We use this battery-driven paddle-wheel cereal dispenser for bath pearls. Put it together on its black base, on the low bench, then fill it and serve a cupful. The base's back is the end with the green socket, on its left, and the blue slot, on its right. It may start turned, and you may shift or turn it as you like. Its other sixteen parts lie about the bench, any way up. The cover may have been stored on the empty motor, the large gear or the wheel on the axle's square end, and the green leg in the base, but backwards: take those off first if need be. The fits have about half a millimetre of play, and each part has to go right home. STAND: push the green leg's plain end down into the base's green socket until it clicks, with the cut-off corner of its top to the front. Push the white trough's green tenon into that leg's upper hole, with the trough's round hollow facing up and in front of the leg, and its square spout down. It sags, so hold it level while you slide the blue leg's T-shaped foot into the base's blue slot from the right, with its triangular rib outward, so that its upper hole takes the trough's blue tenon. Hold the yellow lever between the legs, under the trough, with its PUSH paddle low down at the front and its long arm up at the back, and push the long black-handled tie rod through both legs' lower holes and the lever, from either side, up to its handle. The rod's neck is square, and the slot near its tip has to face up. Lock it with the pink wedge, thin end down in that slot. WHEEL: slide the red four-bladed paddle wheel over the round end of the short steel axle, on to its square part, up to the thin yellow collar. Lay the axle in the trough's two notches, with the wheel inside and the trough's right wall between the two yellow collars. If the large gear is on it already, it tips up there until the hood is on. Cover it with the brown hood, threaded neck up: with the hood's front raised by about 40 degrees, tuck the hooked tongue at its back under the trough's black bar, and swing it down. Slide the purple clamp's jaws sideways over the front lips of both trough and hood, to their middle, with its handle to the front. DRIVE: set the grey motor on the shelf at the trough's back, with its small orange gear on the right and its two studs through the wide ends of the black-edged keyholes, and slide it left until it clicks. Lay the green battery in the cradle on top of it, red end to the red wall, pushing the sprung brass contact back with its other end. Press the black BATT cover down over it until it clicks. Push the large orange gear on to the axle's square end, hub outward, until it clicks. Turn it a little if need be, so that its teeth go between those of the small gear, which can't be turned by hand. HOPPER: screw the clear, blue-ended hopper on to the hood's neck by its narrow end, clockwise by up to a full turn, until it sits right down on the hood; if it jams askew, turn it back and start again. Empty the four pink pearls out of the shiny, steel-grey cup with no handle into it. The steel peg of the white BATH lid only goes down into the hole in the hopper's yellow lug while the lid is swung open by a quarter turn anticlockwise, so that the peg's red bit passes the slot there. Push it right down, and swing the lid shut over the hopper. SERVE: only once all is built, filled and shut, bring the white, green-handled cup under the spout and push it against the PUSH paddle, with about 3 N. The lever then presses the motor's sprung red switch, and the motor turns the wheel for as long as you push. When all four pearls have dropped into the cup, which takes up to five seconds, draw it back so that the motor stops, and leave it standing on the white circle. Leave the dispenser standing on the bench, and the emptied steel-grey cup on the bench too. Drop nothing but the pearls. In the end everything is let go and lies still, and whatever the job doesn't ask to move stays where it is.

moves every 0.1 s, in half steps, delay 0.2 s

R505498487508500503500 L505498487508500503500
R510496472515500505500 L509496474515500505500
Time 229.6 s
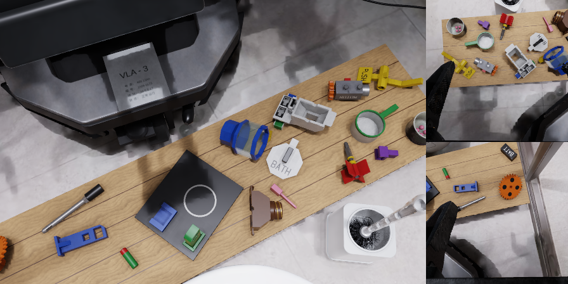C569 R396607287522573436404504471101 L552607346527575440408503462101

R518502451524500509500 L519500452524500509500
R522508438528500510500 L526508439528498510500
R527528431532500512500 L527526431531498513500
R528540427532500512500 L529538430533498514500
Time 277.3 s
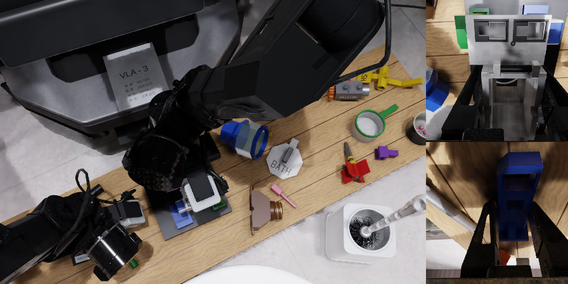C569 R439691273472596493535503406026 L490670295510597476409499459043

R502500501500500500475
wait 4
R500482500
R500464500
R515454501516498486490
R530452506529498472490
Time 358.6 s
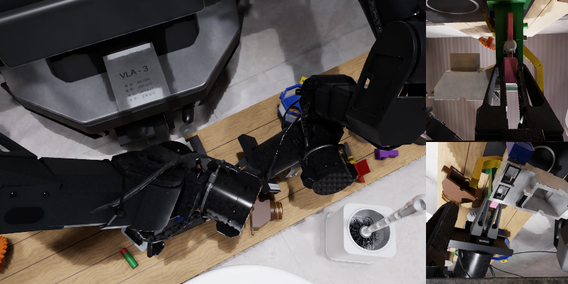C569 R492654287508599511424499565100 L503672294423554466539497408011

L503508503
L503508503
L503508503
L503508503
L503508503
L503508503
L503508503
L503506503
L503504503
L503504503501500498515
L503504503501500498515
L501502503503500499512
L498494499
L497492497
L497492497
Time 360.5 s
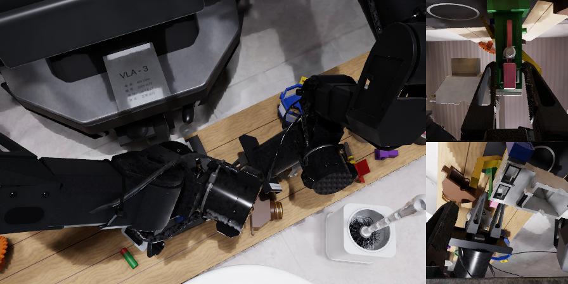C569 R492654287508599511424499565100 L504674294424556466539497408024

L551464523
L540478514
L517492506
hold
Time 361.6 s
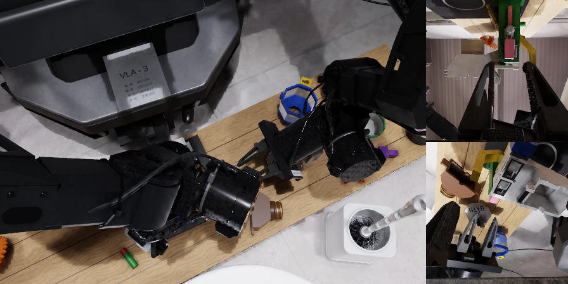C569 R493654288512598513420502560095 L513668299425558468540502408029

R503488516502456460475 L607498540553472494519
R503490516500458460483 L609498533553472496513
R503490516494458457481 L617500519552470497519
R503490516490460458488 L623502508550468497513
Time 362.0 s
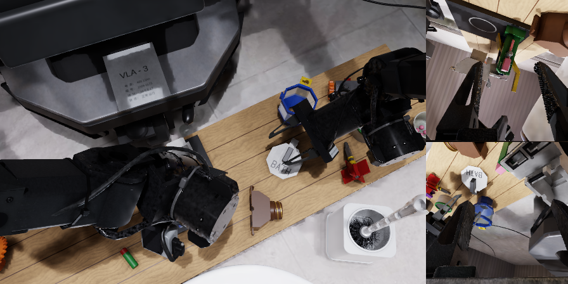C569 R496650291533592523409525533066 L529668310430569481554533422051

R501490515486462457493 L626502492547468498510
R501490515483462458500 L627504484547468500500
R500494513486470467500 L627506478542468502500
R499496508490480475500 L627506473540468502500
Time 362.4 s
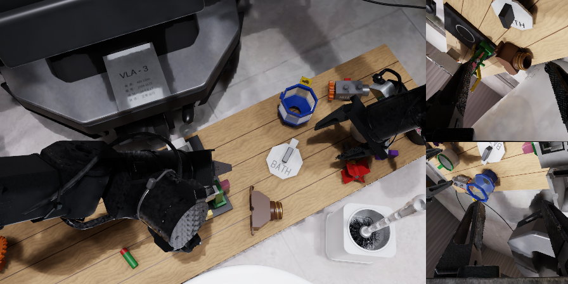C569 R498647294554579529417555503051 L552667312433574493567556451069

R499500504494492487500 L607530475532474501500
R496504501 L587554476526478499500
R496504501 L543556488513488498500
R496502499 L507544498
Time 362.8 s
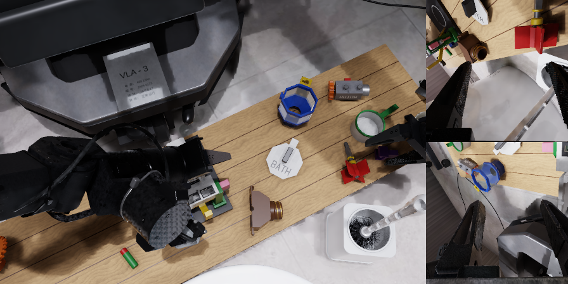C569 R499646296562572531427567489050 L572670307432573498572567481070

R496502499 L492522499
L491512497
L494506500
L497504501
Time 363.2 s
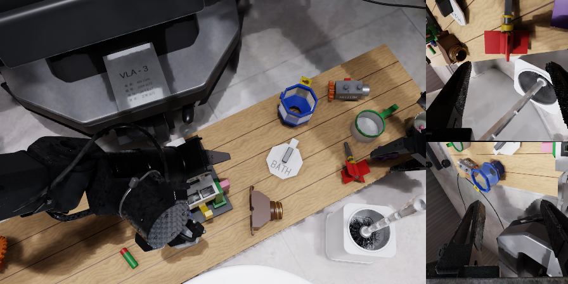C569 R499646296562573531427567489050 L575677306432574498573567486070

L497502501
hold
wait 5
L487514500499502502460
L479524499499502502460
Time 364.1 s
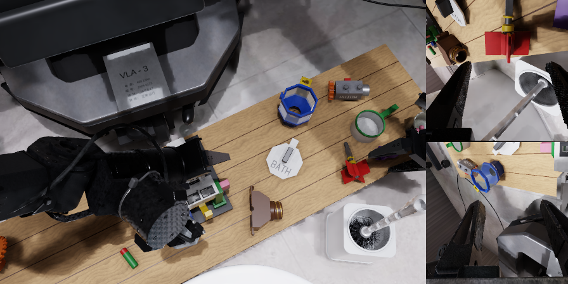C569 R499646296562573531426567489050 L575677306432574499573567486070

L475528499500500500473
L485518501500500500492
L489510500
L492510499
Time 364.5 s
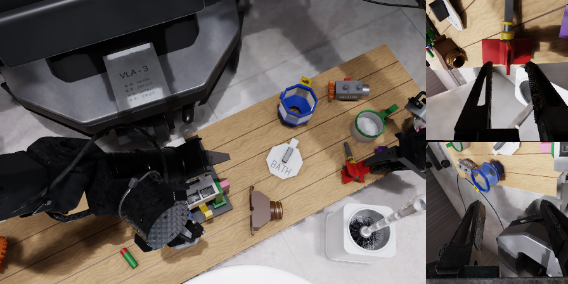C569 R499646296562573530426567489050 L571682306432573499573567486030

L487512500
L487512500
L491506501
L494506500
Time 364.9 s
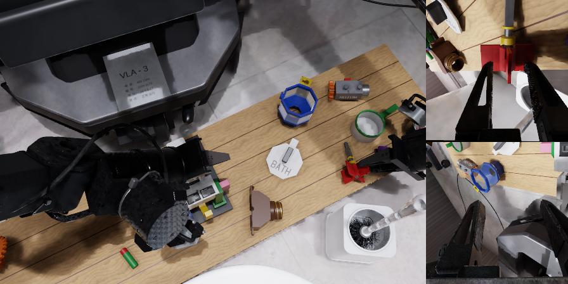C569 R499646296562573530426567489050 L569684306432573499573567485029

L494508500
L494508500
L496504501502500501471
L498502499502500501471
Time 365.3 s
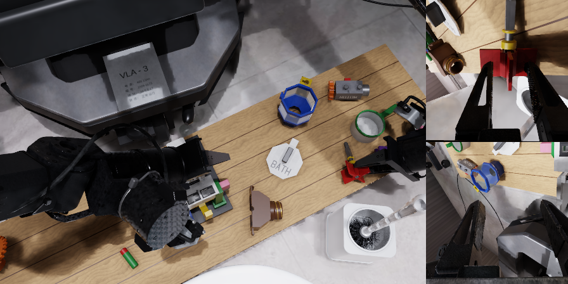C569 R499646296562573530426567489050 L568685306432573499573567485029

L501500498500500500485
L504504499
L504504499
L504504501
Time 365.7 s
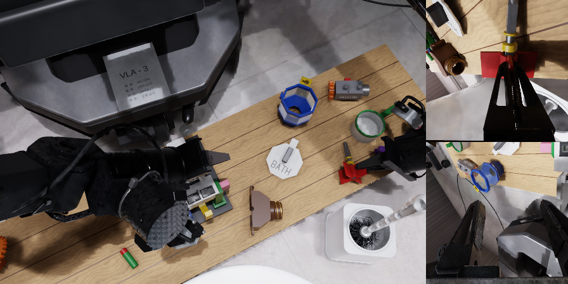C569 R499646296562573530426567489050 L567685306431572499572568486002

L504504501
L504504499
L504504499
L504502501
L504502501
L502502501
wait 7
L503490503
L504478506
L496460516502500494499
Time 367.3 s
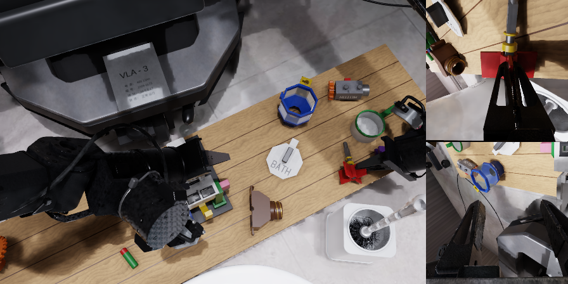C569 R499646296562573530426567489050 L567685306431573499572568486002

L489444526505498491499
L471430539510494484499
L458430553513492477499
L447428559513498469498
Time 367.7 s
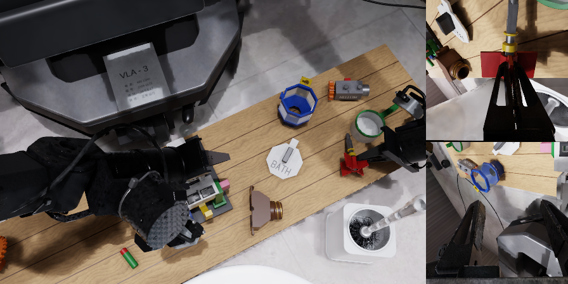C569 R499646296562573530426567489050 L567680310437578501577562486003

L439428557515504463498
L441428540515514452498
L443430528518520445498
L439436516512532449498
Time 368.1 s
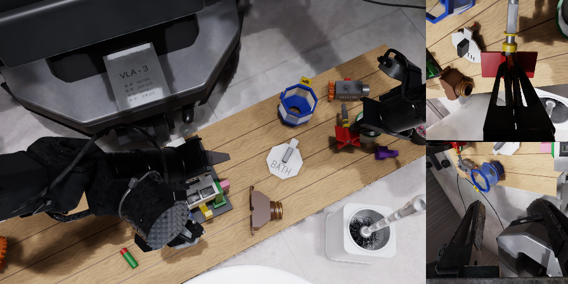C569 R499646296562573530426567489050 L561670321463592510592538492003

L438442512512542455498
L440460508508556473498
L441474500504568489498
L453484500503572497498
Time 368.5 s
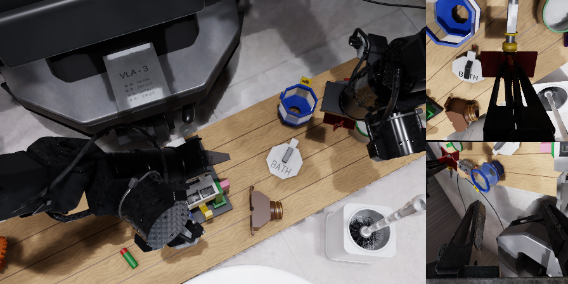C569 R499646296562573530426567489050 L553660323505598521596502471003

L455490496503572503498
L461492497505570504498
L463494497505570504498
L465494498505570504498
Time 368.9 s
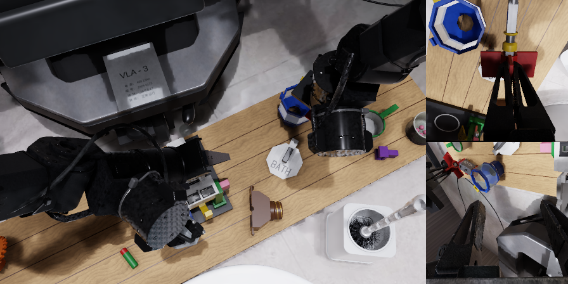C569 R499646296562573530426567489050 L545658321520597515570497428003

L466494500505570504498
L468496501505570504498
L470496502503572503498
L470496502503572503498
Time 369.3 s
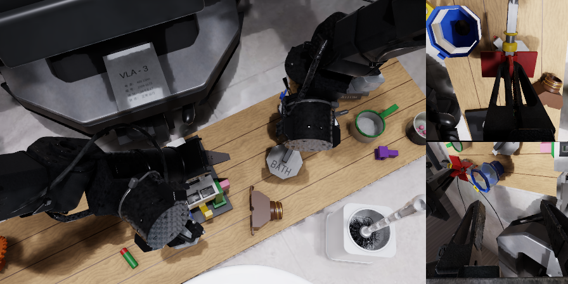C569 R499646296562573530426567489050 L540657318525597504526498403003

L470496502505570504498
L470496502506570502498
L470496502504570501498
L470496502503570503499
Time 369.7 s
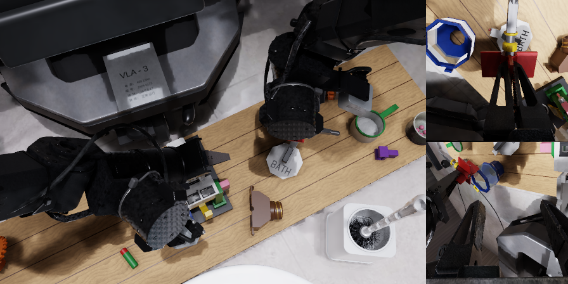C569 R499646296562573530426567489050 L535657316524597492475498403003

L471498502503570503499
R483502494508510507500 L472498501503570503499
R467502486516522514500 L471498502505570504499
R450502480523534523500 L474498501505570504499
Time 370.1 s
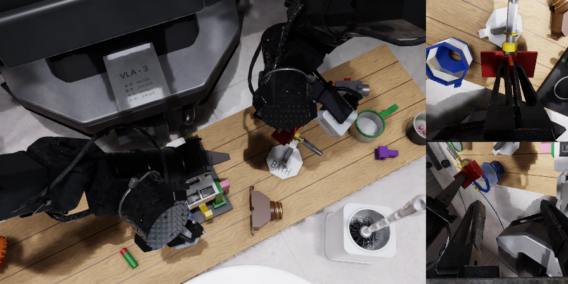C569 R498646296561573530426566491050 L530656314519596481431499428003

R443500482528542527500 L477498500503570503499
R450500486528544527500 L475496498501570503499
R459500490528544527500 L476496496502568501499
R480500501527544525500 L478496496504568501499
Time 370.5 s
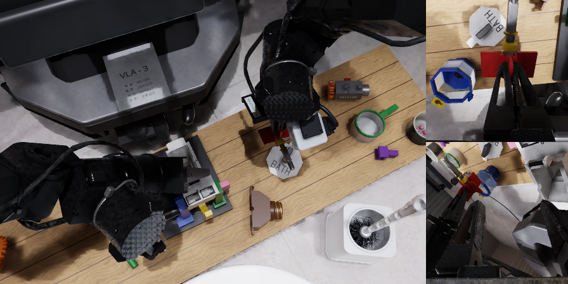C569 R489646292557577529418553522050 L525656312507597475404499472002

R497500509525546524500 L477498498506568502499
R516500521525546524500 L479496494501568503499
R530498530525544524500 L477496494496568505499
R547498534524546521500 L479498494491566507499
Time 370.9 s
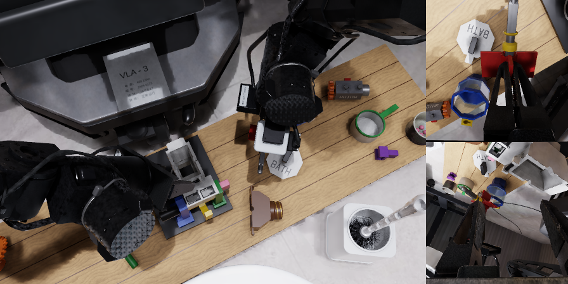C569 R485647292552582526425529559050 L520656311494597475402500522002

R561496537520548520500 L479502494488566509499
R555496535516536514500 L479504493483564511499
R547496530513524511500 L479506493483564513499
R527498514506514506500 L485506499488550510499
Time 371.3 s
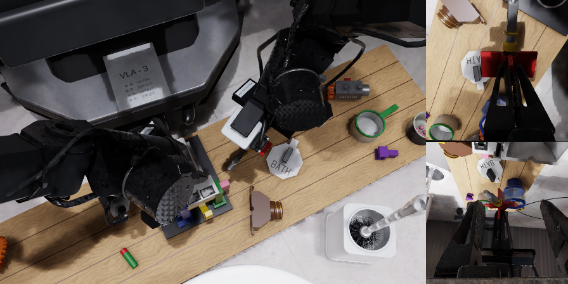C569 R493647298546586524446506584050 L515655309478594473425501566002

R516498504 L490504503494536506499
R506498502 L494502506499520504499
R504498499 L497500508503506503499
R504498499 L499500508
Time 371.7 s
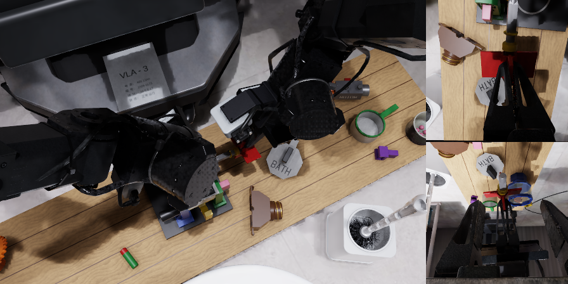C569 R497647301544587524453500588050 L512656307464590473450506586003

R504498499 L499498508
L500498506
L500498506
L501498504
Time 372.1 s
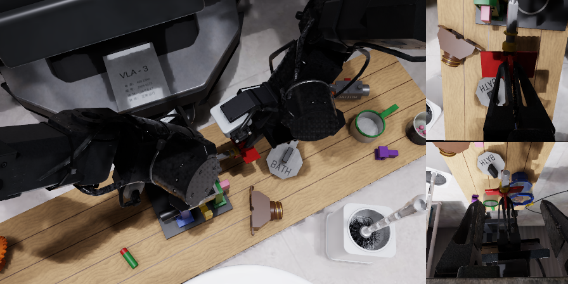C569 R498647301544587523454500589050 L512656307464590474451505587003

hold
hold
hold
hold
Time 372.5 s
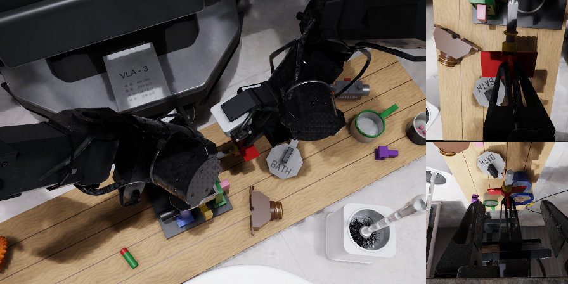C569 R498647301544587523454500589050 L511656308463590475451504587003

hold
R507518505494498506477
R512532507489496513477
R515534512491496514487
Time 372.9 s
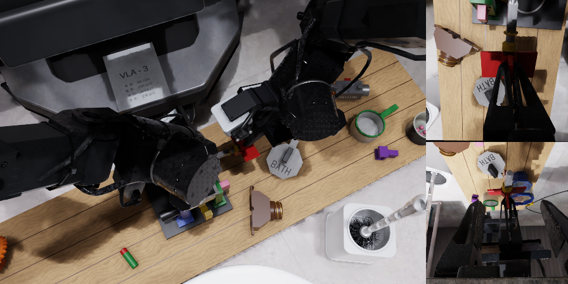C569 R498647300544587522454501589046 L512656308463590475451504587003

R514528507495498509500
R512522502
R507518498
R505516498
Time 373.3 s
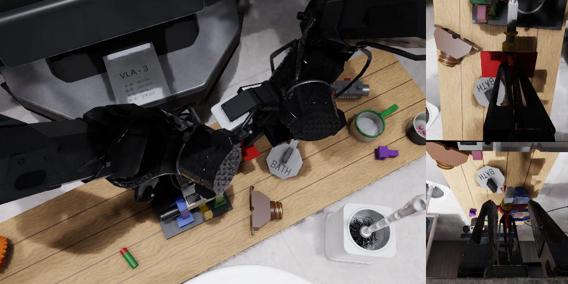C569 R500653302536591518452502588028 L512656308463590475451504587003

R503514497497500501500
R505514498
R507514498
R506514500
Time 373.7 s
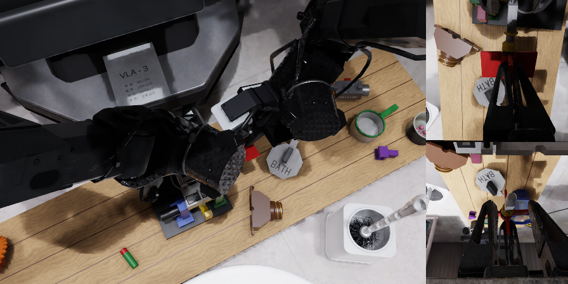C569 R501655303536592518452502588028 L512656308463590475451504587003

R503508497500500500472
R501504496500500500472
R499500496501500498485
R499500497500500500493
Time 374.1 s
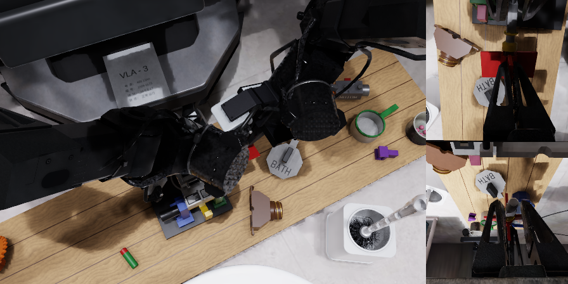C569 R502657303536592518452502588012 L511656308463590476451504587003

R497502497500500500493
R499502497500500500493
hold
hold
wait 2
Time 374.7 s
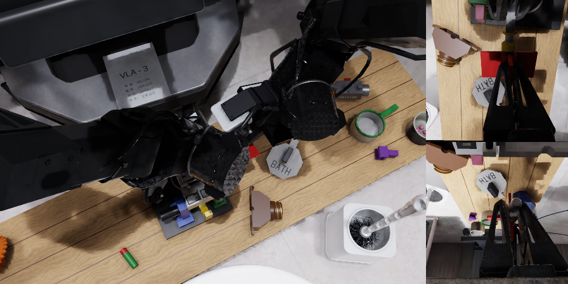C569 R502657303536592518452502588008 L511656308463590476451503587003

R497500497 L502502501
R496500494 L502502501
R494500494 L506504502
R492498493 L507506505
R490498492 L508506507
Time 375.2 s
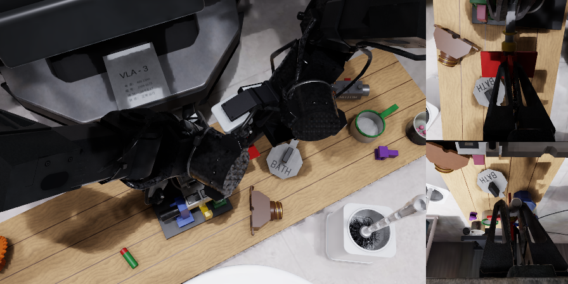C569 R502657302537591518452502587008 L512656308463589475451504587003

R488500491 L507506509
R484500492 L513508511
R479500493 L518510515
R479502493 L520510516504500495498
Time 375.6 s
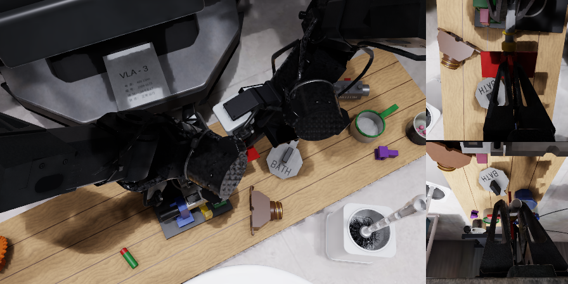C569 R502656302538591518452503588008 L511656307461588473451505587003

R477502492 L523514519506498494499
R474502489498500506493 L529518521507498492499
R472504488498500506493 L530518522507498492499
R468506488499500508493 L534520525510496491499
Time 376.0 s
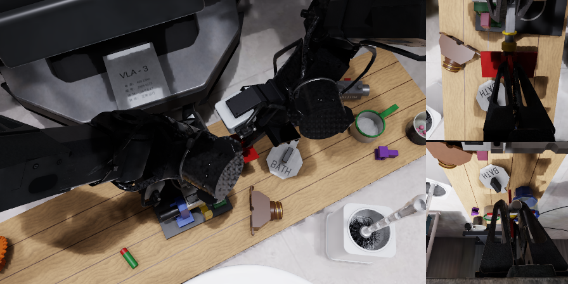C569 R502655301540590518452503588008 L511655307458586472452505588003

R464506487498500510493 L537522526510496489499
R470508489498500510493 L526518522509498493499
R493500502 L504504508
R501496504 L499502504
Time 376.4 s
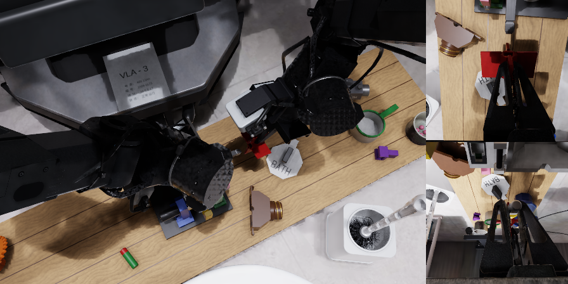C569 R498656299537592517453503588008 L517658310463589474451505587003

R502496505
R502496505
R502496505
R501498503
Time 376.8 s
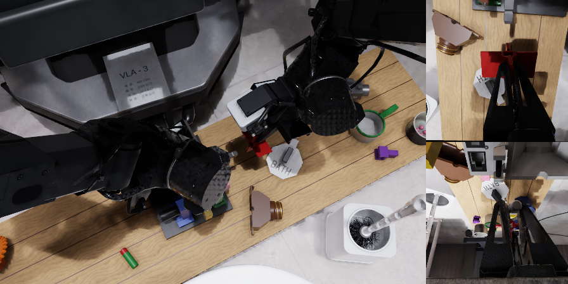C569 R497656299536592517453502588008 L517658310463589475451504587003

hold
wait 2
R492484497
R485470495
R479440488
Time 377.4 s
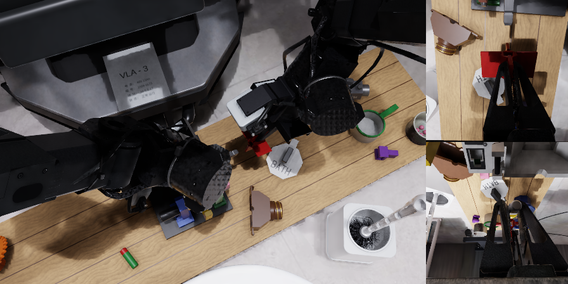C569 R497656299536592517452502588008 L517658310463589475451504587003

R474420484
R458452474503494499493
R446496468504486501493
R431530462504484506493
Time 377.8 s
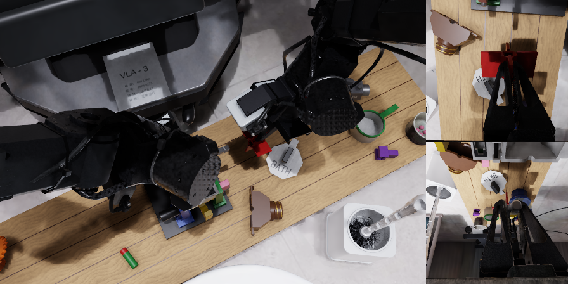C569 R493645297536592518451502587008 L517658310463589475451504587003

R447526477504490506493
R448522473502492505493
R445522470504488501493
R433530463505488504493
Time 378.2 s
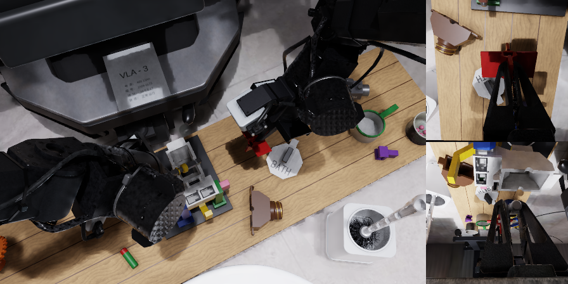C569 R482648291532592523443499582008 L517658310463589475451504587003

R452522474502492505493
R454522475503494503493
R448524473506488500493
R433532463505488504493
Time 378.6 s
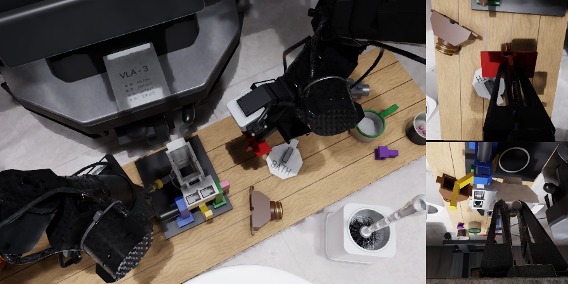C569 R473652286529592527437497577008 L517658310463589475451504587003

R454522475503494503493
R458524476504494499493
R450530474507490498493
R434540464508490503493
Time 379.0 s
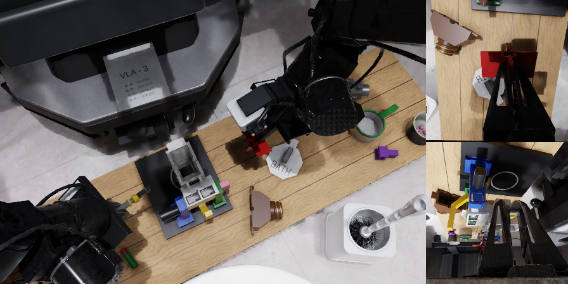C569 R463657281527591532431495572008 L517658310463589475451504587003

R456530476506494502493
R461530473505496498493
R455536471508490495493
R441544462508490496493
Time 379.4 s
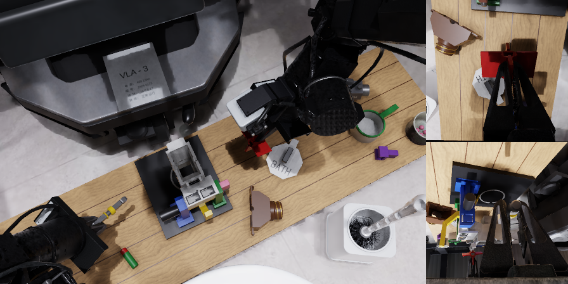C569 R454662276525589539425492566008 L517658310463589475451504587003

R458534474504496499493
R464536476506496496493
R463544474509492488493
R453556464508494490493
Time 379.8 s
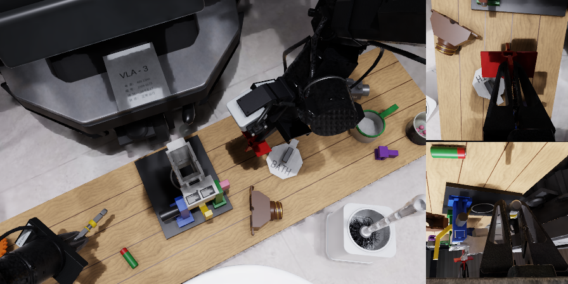C569 R445669272525586544421492560008 L517658310463589475451504587003

R463542478506496496493
R476538483505498493493
R486536484504498489493
R483540481502500490493
